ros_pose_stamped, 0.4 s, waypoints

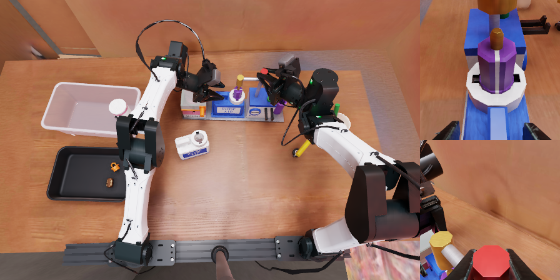R 490 -127 226, 74 65 -17, 66 -75 0, 20. L 501 -5 119, -6 -89 -46, -100 8 -4, 43. Camera 68 36 801, 35 0 -94, -3 -100 -1
right_pose: {position: {x: 0.4896, y: -0.1265, z: 0.2264}, orientation: {x: -0.716, y: -0.270, z: -0.602, w: 0.228}}
right_gripper: {position: 0.0199}
left_pose: {position: {x: 0.5010, y: -0.0049, z: 0.1191}, orientation: {x: 0.570, y: -0.635, z: 0.365, w: 0.373}}
left_gripper: {position: 0.0427}

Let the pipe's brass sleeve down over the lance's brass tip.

right_gripper: {position: 0.0146}
left_pose: {position: {x: 0.4998, y: -0.0022, z: 0.1102}, orientation: {x: 0.589, y: -0.636, z: 0.343, w: 0.363}}
left_gripper: {position: 0.0437}
